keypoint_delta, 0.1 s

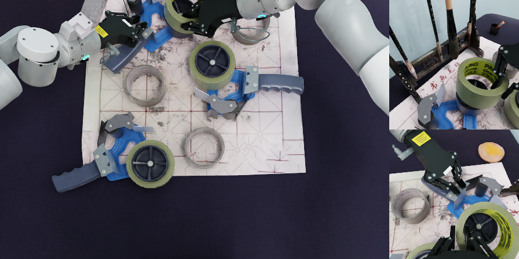R -24 718 377, -76 65 9, 13 0 99, 14. L -129 747 389, 54 63 56, 72 0 -69, 14. Camera 828, -1 98 20, 100 1 0

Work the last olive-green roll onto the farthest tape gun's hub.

R499499500501500514497500487 L499504498503502495496502501
